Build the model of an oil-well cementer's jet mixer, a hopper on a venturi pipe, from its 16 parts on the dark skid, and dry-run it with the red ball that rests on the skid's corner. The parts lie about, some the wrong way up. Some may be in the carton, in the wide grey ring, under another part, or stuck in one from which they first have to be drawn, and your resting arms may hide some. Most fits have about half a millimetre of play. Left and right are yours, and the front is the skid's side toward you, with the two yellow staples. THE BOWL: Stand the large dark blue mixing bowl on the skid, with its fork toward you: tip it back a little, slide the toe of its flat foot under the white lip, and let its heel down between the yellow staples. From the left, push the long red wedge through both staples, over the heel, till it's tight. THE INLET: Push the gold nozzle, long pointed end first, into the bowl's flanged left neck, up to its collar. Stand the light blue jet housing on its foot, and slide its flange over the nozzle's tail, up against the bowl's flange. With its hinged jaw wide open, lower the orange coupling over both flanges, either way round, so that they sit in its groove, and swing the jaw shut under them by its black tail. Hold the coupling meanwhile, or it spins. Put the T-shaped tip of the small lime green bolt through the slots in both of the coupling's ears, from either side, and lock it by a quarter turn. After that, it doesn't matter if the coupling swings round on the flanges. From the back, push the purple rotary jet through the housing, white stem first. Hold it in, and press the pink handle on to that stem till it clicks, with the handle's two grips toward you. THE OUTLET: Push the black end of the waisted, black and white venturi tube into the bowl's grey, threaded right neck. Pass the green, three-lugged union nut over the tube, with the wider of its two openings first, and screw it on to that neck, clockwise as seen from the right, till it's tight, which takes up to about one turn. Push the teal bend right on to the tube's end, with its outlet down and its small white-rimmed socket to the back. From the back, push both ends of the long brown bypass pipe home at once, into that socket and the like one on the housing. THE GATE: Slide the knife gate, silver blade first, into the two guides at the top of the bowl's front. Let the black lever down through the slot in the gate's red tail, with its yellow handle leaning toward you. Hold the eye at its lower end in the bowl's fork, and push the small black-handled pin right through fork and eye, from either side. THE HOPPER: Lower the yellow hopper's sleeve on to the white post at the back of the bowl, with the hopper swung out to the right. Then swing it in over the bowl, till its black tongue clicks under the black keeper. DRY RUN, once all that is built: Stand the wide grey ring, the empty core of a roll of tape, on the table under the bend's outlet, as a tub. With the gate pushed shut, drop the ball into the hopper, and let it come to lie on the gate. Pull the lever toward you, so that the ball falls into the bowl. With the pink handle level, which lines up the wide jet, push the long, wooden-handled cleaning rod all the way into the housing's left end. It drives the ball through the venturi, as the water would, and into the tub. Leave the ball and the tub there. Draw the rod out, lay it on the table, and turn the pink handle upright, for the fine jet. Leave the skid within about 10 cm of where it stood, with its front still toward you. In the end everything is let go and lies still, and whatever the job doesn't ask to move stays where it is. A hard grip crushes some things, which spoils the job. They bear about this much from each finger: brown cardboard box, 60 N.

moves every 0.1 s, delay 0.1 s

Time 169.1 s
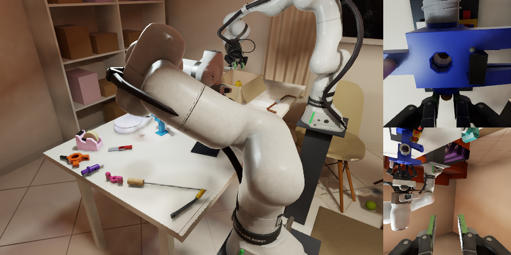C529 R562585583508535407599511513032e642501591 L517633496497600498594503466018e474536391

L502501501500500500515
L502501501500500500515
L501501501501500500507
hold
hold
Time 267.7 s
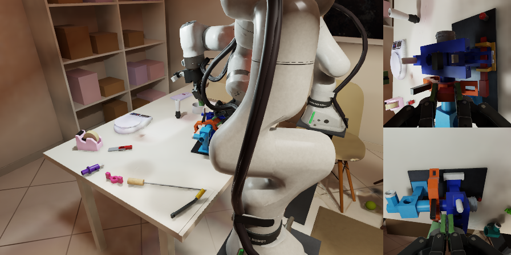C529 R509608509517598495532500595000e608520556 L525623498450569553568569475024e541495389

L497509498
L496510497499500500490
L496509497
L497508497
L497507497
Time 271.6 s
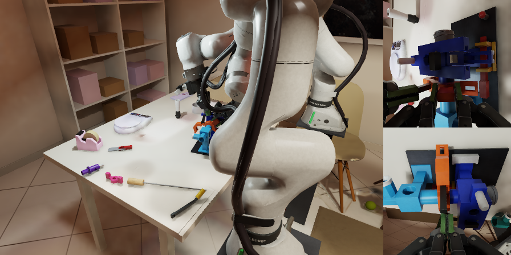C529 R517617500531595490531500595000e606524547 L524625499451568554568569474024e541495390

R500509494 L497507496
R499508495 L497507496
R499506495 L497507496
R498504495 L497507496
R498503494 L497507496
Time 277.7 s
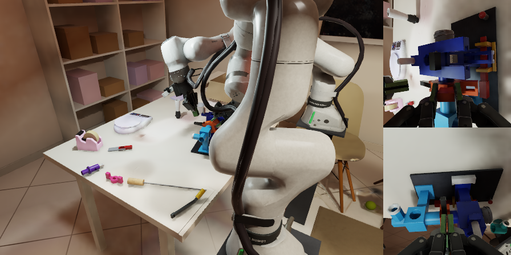C529 R502619506534593488534499594000e594550545 L524625499451568554568569474024e541495390

R488492500499498504500 L497507496
R494496498500498503500 L497507496
R497499498500497502500 L497507496
R498499498501497502500 L497507496
R499499498501497501500 L497507496
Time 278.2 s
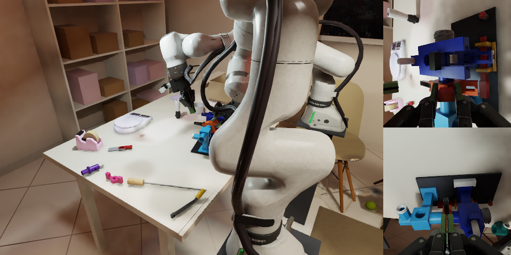C529 R499616506531594487535501594000e593557543 L524625499451568554568569474024e541495390

R499498499e500507496 L497507496
L497507496
L497507496
L497507496
L497507496
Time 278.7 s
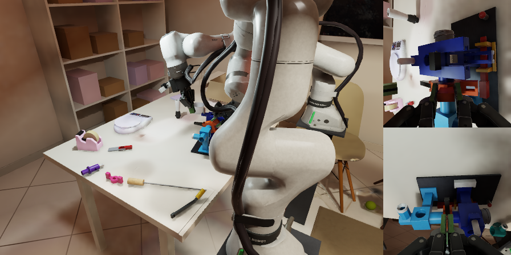C529 R499616506530595489533501594000e593559542 L524625499451568554568569474024e541495390

L497507496
L497507496
L497507496
L497507496
R501487508503500501500 L499504498
R501487507502500504500 L499504498
R503489506501500506500e518421520 L499504498
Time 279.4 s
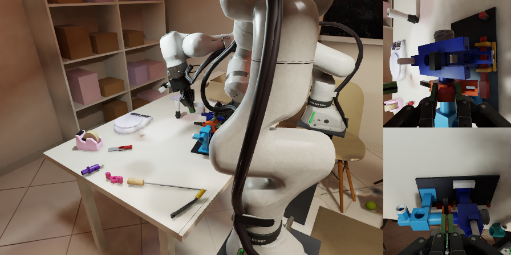C529 R499615507530595490533500595000e593560541 L524625499451568554568569474024e541495390

R505482510503500512500e533388526 L500501499
R505485510502502514500e541370532 L501500500
R507480521501504517500e554339546 L501500500499499500514
R510473531501505521500e566314561 L500500500499499500514
R513469533500505523500e573301574 L500500500499499500514
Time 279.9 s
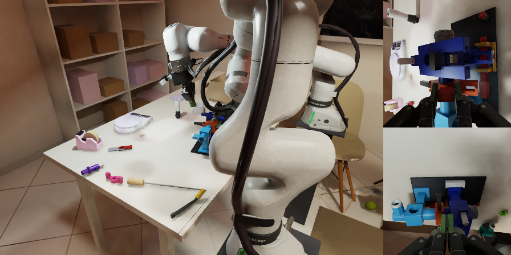C529 R499608510524597499528494596000e595563532 L524625499451568554568569474027e541495390

R515466538498500524524e577295588 L504496497499499500508
R517465542497496525524e582293600 L507490495
R518464548495492526522e586295610 L510486493
R519467555493488526513e586302618 L516478487
R519469562491485526505e587310624 L521470481
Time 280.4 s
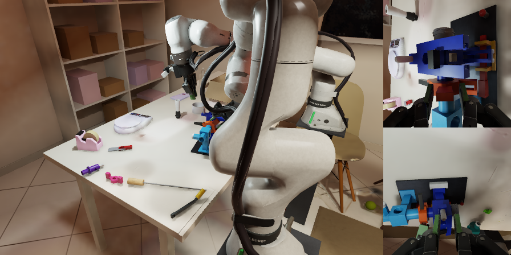C529 R500602520524597506527487596022e599553527 L524625498451569553569568475038e541495390

R519471567490483527500e589318627 L523465474
R518475556490485528500e588328624 L517469475
R519476556489484528500e591337621 L509476478500501503500
R520476558489482529500e594344616 L503484482499500504500
R521476560490481530500e597348613 L500490485499500504500
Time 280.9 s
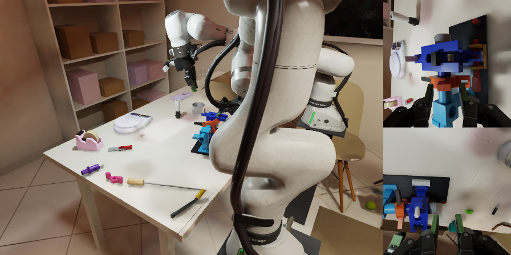C529 R501598535527596507516489598024e600542534 L530618495453570554570567475038e542493382

R520478552489484531500e597356605 L501492488499500504500
R520480548489485532500e599365596 L501492489499500503500
R520481542490486533500e600371585 L502492491
R519482537491487534500e601376575 L501493494
R518483532492489534500e602379567 L500495496
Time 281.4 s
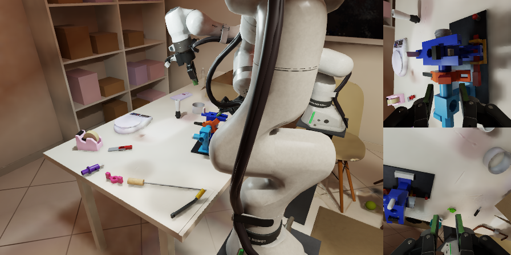C529 R503595549531595505502494600024e600534547 L530617493451569553568568474038e542492380

R518483528492491535500e603380560 L500498498
R517482524493492536500e604381555
R517482524494492536500e605381553 L500502501
R519484525494493535500e605382552 L500502502
R519487525494493535500e605383550 L500502502
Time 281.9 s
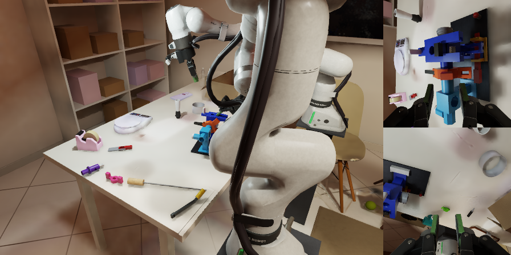C529 R503592554530595504496498600024e600532552 L530616491450568553568569474038e541491377

R520490525495493535500e605384549 L500502502
R520494520495495534500e604386547 L500502502
R520498512497498534500e603388542 L500502502
R520501505498500534500e603389538 L500502502
R520503502498500533500e603390536 L500502502
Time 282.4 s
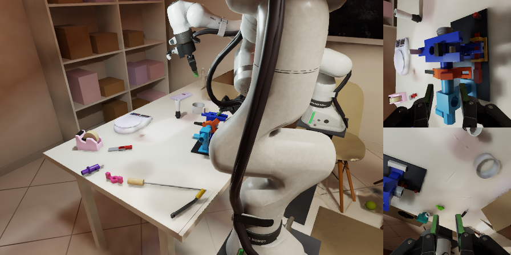C529 R503588559529596501490502599024e600530555 L530616491450568553568569474038e542491377

R520506502499500533500e602391536 L500502502
R521508503499501532500e602392536 L500502503
R522511503499501532500e601393536 L500501503
R522513503499501531500e601393536 L500500503
R522514504499501531500e601394536 L500500503
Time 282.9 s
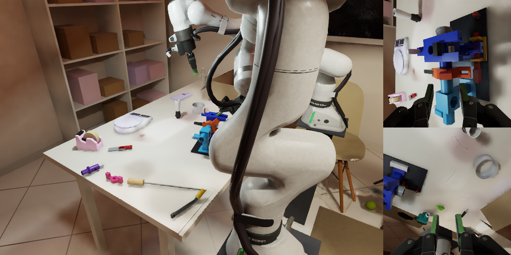C529 R502586559527596501489502599024e601530555 L530616491450569553568569474038e542491378

R522514504499501531500e601394536 L500499502
R522514505499501531500e601394536
R522514505499501531500e601394536
R522514505499501531500e601394536
R522514505499501531500e601394536
R522514505499501531500e601394536
R522514505499501531500e601394536
R522514505499501531500e601394536
R523514505499501531500e601394536
R523514505499501531500e601394536
R523514505499501531500e601394536
R524514505499501531500e601394536
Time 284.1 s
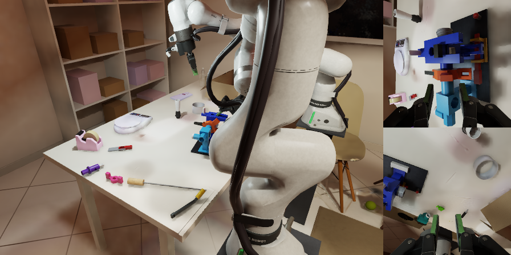C529 R502586559527596501490502599024e601530555 L530616492450569553568569474038e542491378

R524514505499501531500e601394536
R524514505499501531500e601394536
R524514505499500531500e601394536
R524514505499500531500e601394536
R503506503500501498500
R503506503
R503506502
R503505502
R503504502
R502502501
R502501501
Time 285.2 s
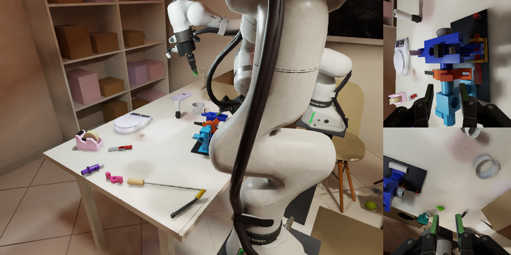C529 R502587559528596501491501600024e601530555 L530616492450569553568569474038e542491378

R502501500
R502500499
R502499498
R501498498
R501498498
R501498498
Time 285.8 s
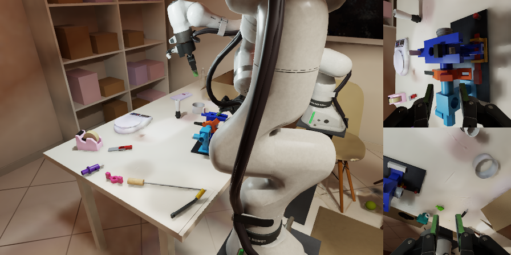C529 R502588560529596501491501600024e601530555 L530616492451569553568569474038e542491378

R500498498
R499498498
R499498498
R499498498
R499498498
R499498498
R499498498
R499498498
R499498498
R499498498
R499498498
R499498498
R499498498
R499498498
R499499498
R499499498
R500499498
R500499498
R500500498
hold
R501503499
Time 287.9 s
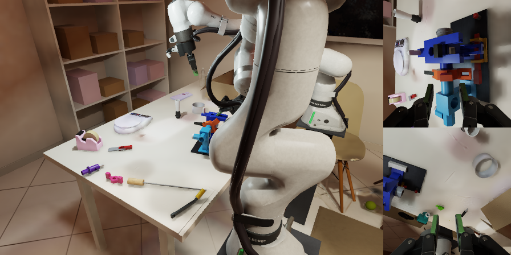C529 R502587560528596501491501600024e601530555 L530616492451569553568569474038e542491378

R501503499
R501504500
R501504500
R501504500
R501504500
R501504500
R501504500
R501504500
R501504500
R501504500
R501504500
R501504500
R501504500
R501504500
R501504500
R501503500
R501503500
R501502500
R501502500
R501502500
R501502499
R501502499
R501502499
R501502499
R501502499
R501502499
R501502499
R501502499
R501502499
R501502499
R501502499
R501502499
R501502499
R501502499
R501502499
R501502499
R501502499
R501502499
R501502499
R502502499
R502501499
R502502499
R503502499
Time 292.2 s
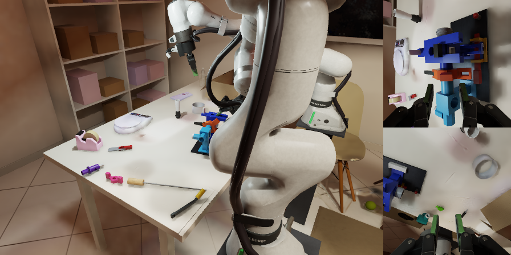C529 R502587560528596501491501600024e601530555 L530616492451569553568569474038e542491378

R503502499
R501498499500500500500e502497499
R496486500500500503500e503495499
R490468501501499508500e506490498
R481443502501499515500e509485497
R474413502502498521500e513480497
R472385502504497527500e516476495
R469356498506495534500e519474493
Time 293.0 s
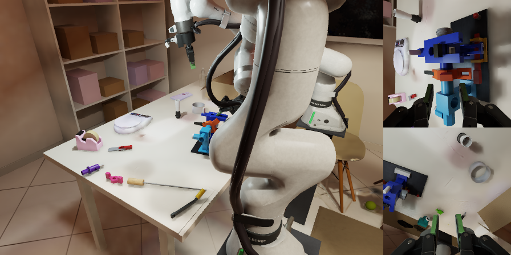C529 R498578560519598501490501600024e602527556 L530616492451569553568569474038e542491378

R472374497507496531500e515481491
R477395497510497525500e509489489
R479368493515496531500e511488485
R479388494516496527500e505495485
R480399493516496525500e503498485
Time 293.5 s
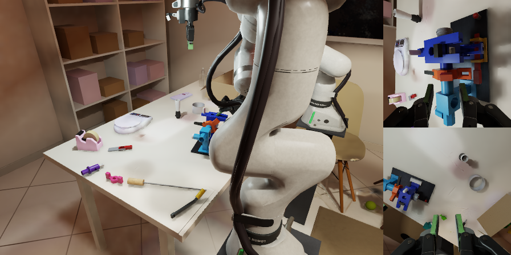C529 R495554560501600495489505599024e608519557 L530616492451569553568569474038e542491378

R486358483519494533500e509491483
R487372484519495531500e507494483
R490384485519496527500e505496483
R501348473522494535500e511491482
R500366476521495531500e506496483
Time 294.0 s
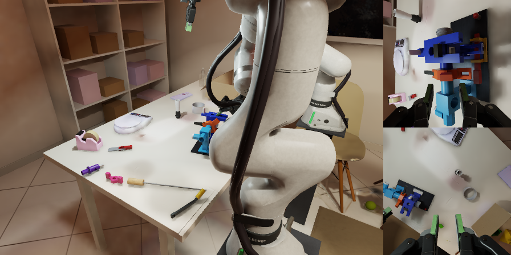C529 R492531558482598497486500599024e613514557 L530616492451569553568569474038e542491378

R501382478521496528500e503498484
R516350460525493535500e510492482
R512371461523493531500e506496484
R512388463522494526500e502499486
R531361443527492533500e510493486
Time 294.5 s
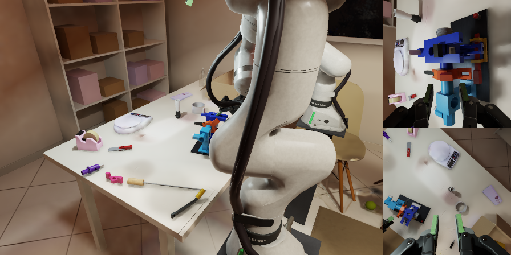C529 R493505556462593502484491598024e617510555 L530616492451569553568569474038e542491378

R525384446526493529500e505497488
R522403446525494524500e502500488
R542386422531491528500e510494486
R533412425530493523500e505498486
R527431427528493519500e500502488
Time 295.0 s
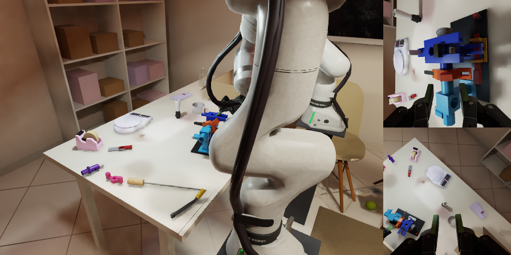C529 R500475552442581506483481597024e622506554 L530616492451569553568569474038e542491378

R547413400535491525500e506497488
R537430410533492522500e502500491
R532448418531494517500e498502492
R549447391539493520500e505498491
R535466400536494516500e499502492
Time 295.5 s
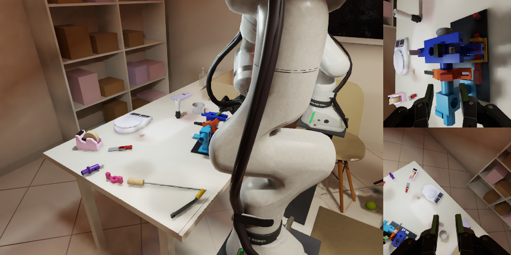C529 R513446539424565510483466592024e629501551 L530616492451569553568569474038e542491378

R554463366546492521500e509496491
R541485384542495515500e503499493
R525506403538498510500e497502496
R527524386544498510500e503499496
R510536400541499507500e497502498
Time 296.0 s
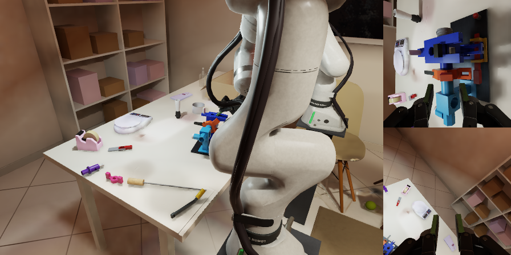C529 R532424518412545514486446583024e636498548 L530616492451569553568569474038e542491378

R502545411538501504500e493504498
R506563396545502504500e502500496
R495569408542503502500e498501497
R488573419539504500500e496502498
R476576441533507497500e491504500
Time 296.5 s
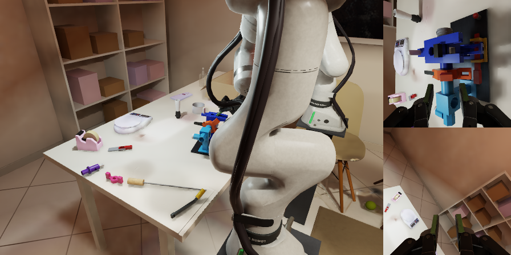C529 R546417499406530516489430571024e641496547 L530616492451569553568569474038e542491378

R475598426541507497500e500500498
R470599430540507496500e498501499
R468599437537508495500e496502499
R461596458532510493500e492503501
R453593469527510492500e487504503
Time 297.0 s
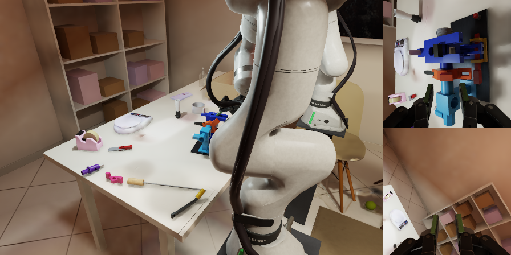C529 R553418486404522518493420560024e645495546 L530616492451569553568569474038e542491378

R449593473526509491500e485505503
R449593472525509491500e485505504
R453589471525508492500e486505503
R462609454536508493500e502499500
R470599456533507495500e504499499
